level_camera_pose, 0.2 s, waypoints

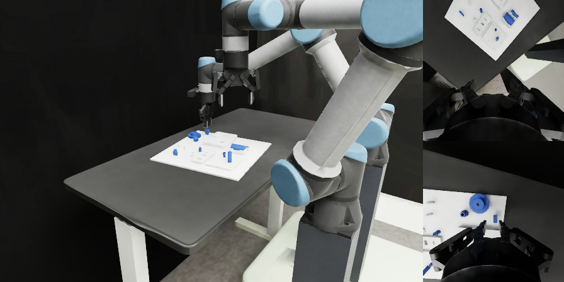R -21 460 1407, 0 100 0, 39 0 92, 32. L 74 239 931, 3 100 -3, 98 -2 22, 85. Camera 527, 0 37 93, 100 0 0
R495615602500600500539500592032 L519560483503600497598498522085

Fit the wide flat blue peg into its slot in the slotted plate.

R494616603500600500538500593032
